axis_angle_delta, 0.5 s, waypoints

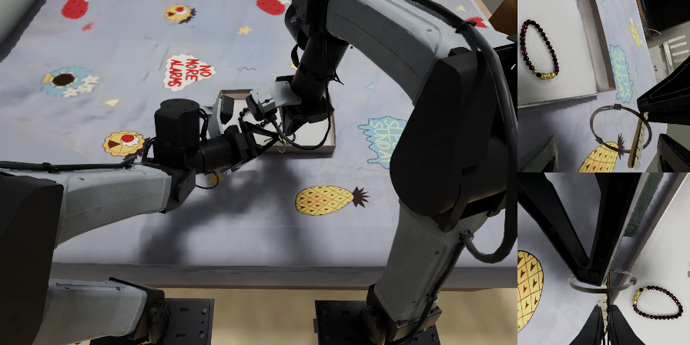R 335 -45 145, -12 23 -97, 89 46 0, 6. L 317 5 122, 47 -81 -34, -20 -48 85, 64. Camera -3 10 564, 50 1 -87, 1 -100 0

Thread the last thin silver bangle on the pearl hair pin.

right rotation: 0.53 -0.84 -0.12 0.3; gripper: 0.1
left position: -2.1 6.0 0.0; rotation: 0.85 0.47 -0.25 9.4; gripper: 6.4
